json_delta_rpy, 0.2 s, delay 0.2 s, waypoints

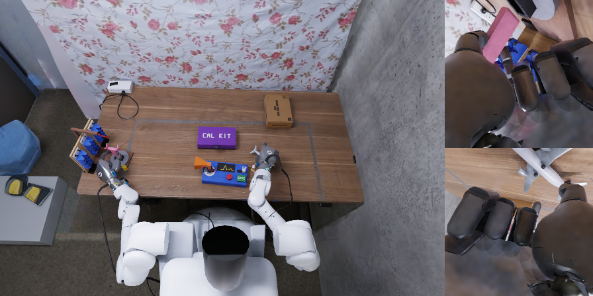R 523 -214 68, 36 -6 -93, -71 63 -32, 37, tips -60 -140 229, -58 -188 232, -21 -142 134, -1 -145 130, 17 -145 120. L 500 539 91, 85 -12 -50, 14 99 0, 23, tips -75 151 214, -76 186 216, -35 150 115, -16 152 116, 7 158 114. Camera -142 16 1306, 49 -2 -87, 0 -100 2

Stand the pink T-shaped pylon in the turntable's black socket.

{"right": {"position": {"x": 0.0, "y": -0.1, "z": 0.1}, "rotation": {"roll": 0.1, "pitch": 0.0, "yaw": -0.1}, "thumb": {"thumb_x": 0.0, "thumb_y": -0.1, "thumb_z": 0.0}, "index": {"index_x": 0.3, "index_y": 1.0, "index_z": -0.2}, "middle": {"middle_x": 0.0, "middle_y": -0.1, "middle_z": -0.1}, "ring": {"ring_x": 0.0, "ring_y": -0.1, "ring_z": -0.1}, "little": {"little_x": 0.0, "little_y": -0.1, "little_z": -0.1}}, "left": {"position": {"x": -0.7, "y": -2.8, "z": -9.2}, "rotation": {"roll": -0.2, "pitch": 0.0, "yaw": 0.0}, "grip": 0.00, "thumb": {"thumb_x": -0.1, "thumb_y": -0.1, "thumb_z": 0.0}, "little": {"little_x": 0.0, "little_y": 0.1, "little_z": -0.1}}}
